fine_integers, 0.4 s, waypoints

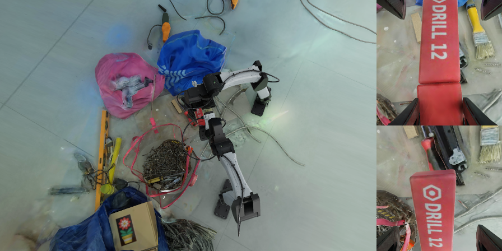R 307 -38 208, 13 11 -99, -77 -62 -17, 70. L 254 33 183, 53 -44 -72, -74 -65 -15, 39. Camera 195 372 1281, 11 -27 -96, -92 -39 0
30661,-3770,20834,-26984,12854,-1032,6995,25432,3298,18347,24825,-12133,10732,3903

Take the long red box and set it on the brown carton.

30811,-3592,20522,-27080,12679,-983,6996,23268,6190,19852,24546,-12274,11279,0
